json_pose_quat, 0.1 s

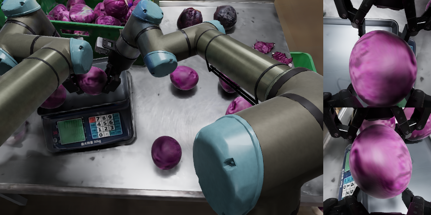R 528 257 200, -8 55 -83, 99 14 0, 70. L 510 338 215, 5 -16 -99, -96 -27 0, 75. Camera -6 15 859, 55 6 -83, 6 -100 -3
{"right": {"position": [0.528, 0.257, 0.200], "rotation": [0.219, -0.629, -0.722, -0.187], "gripper": 0.070}, "left": {"position": [0.510, 0.338, 0.215], "rotation": [0.051, 0.795, -0.601, 0.068], "gripper": 0.075}}

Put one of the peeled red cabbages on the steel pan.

{"right": {"position": [0.527, 0.276, 0.204], "rotation": [0.219, -0.627, -0.723, -0.190]}, "left": {"position": [0.509, 0.352, 0.217], "rotation": [0.054, 0.793, -0.603, 0.069], "gripper": 0.074}}
